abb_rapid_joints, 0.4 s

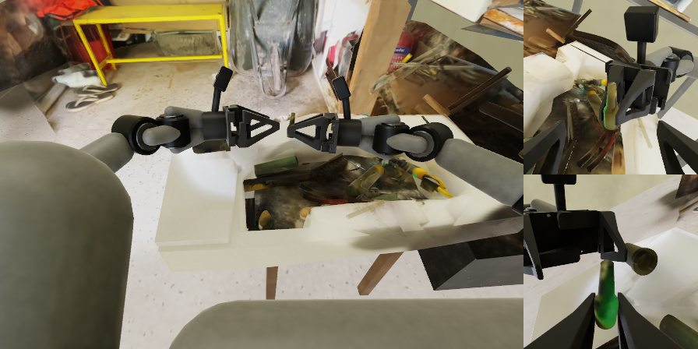R joints -24 52 -33 -113 65 17 -41, 516 -9 17, 21 97 -9, 89 -23 -41, 16. L joints -21 56 -25 -116 68 21 -45, 514 43 37, 20 -98 -9, -88 -22 41, 75. Torso joints 320. Base. Camera 64 59 352, 69 0 -72, -1 -100 0
T_ROB_R: MoveAbsJ [-24.2,51.5,-33.1,-112.8,65.4,16.9,-40.8], vmax, fine, tool0;
T_ROB_R: g_MoveTo 16.4;
T_ROB_L: MoveAbsJ [-21.0,56.5,-25.0,-116.2,68.5,20.8,-44.5], vmax, fine, tool0;
T_ROB_L: g_MoveTo 75.0;
Set_torso [320.0];
Set_base [0.0,0.0,0.0];

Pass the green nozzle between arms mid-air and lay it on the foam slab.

T_ROB_R: MoveAbsJ [-24.2,51.5,-33.1,-112.9,65.6,16.9,-40.6], vmax, fine, tool0;
T_ROB_R: g_MoveTo 11.9;
T_ROB_L: MoveAbsJ [-21.2,54.6,-25.1,-116.2,68.2,21.1,-43.4], vmax, fine, tool0;
T_ROB_L: g_MoveTo 69.5;
Set_base [-0.1,0.0,0.0];
